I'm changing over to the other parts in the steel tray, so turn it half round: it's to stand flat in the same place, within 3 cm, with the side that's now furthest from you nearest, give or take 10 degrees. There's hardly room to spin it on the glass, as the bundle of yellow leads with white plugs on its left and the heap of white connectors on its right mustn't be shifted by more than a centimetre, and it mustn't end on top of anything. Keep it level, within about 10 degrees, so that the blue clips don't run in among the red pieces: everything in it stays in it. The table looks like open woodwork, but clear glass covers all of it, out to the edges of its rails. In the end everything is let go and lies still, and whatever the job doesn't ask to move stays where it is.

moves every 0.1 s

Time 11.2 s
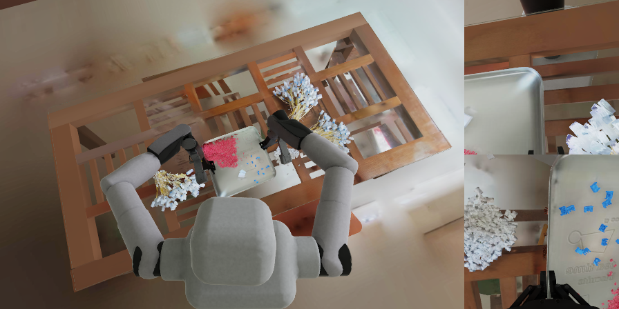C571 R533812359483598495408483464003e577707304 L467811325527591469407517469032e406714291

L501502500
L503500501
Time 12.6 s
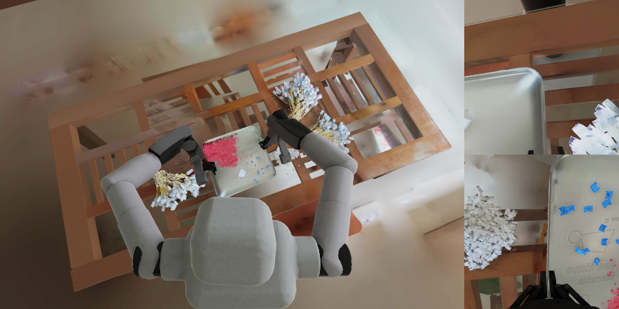C571 R533812359483598495408482465003e576706304 L468813325529591470407520470032e406714291

L498501500
hold
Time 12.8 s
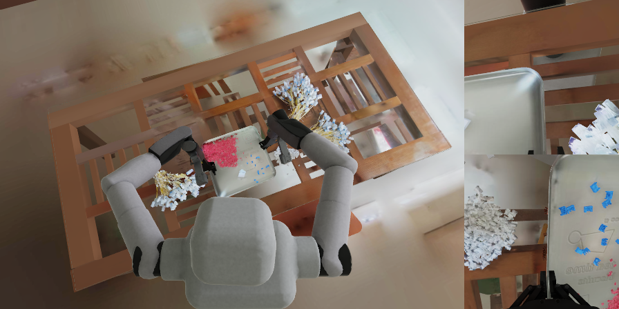C571 R533812359483598495408482465003e576706304 L468813325529591470407520470032e406714291

hold
hold
L499500500500499500468
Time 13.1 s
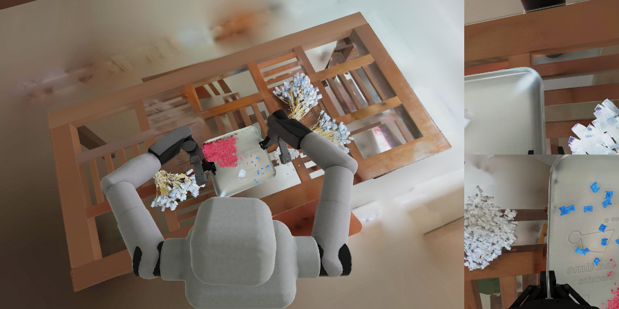C571 R533812359483598495408482465003e576706304 L468813325529591470407520469027e406714291

L499500500500499500468
L499500500500500500480
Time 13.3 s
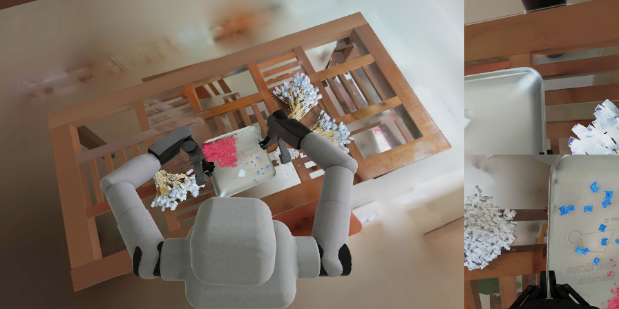C571 R533812359483598494408482465003e576706304 L468813325530591470407520469003e406714291

hold
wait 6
R501499500500500500514
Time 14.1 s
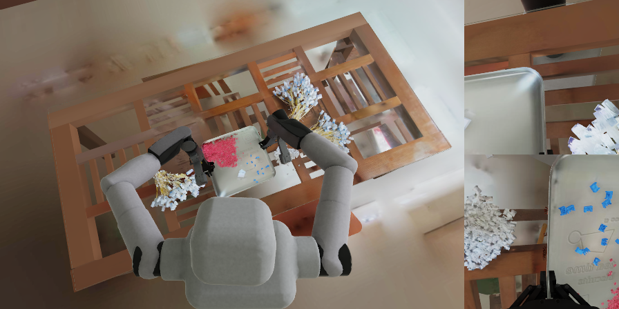C571 R533812359483598495408482465003e576706304 L468813325530591470407520469003e405714291

R501499500500500500514
R501490500501501501511
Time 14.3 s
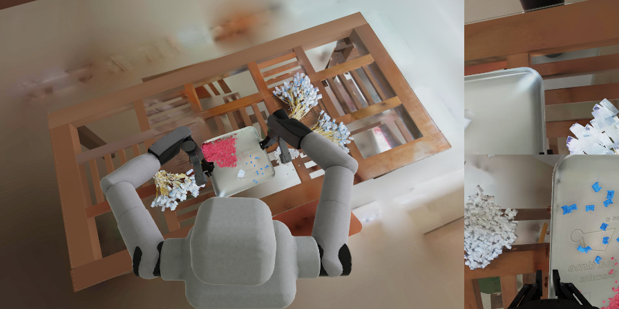C571 R533811359483598495408482465014e577706304 L467814325529591470407520469003e405714291

R500481499502501501500 L502499500
R505471502505501502500e526473497 L504495497500496499498
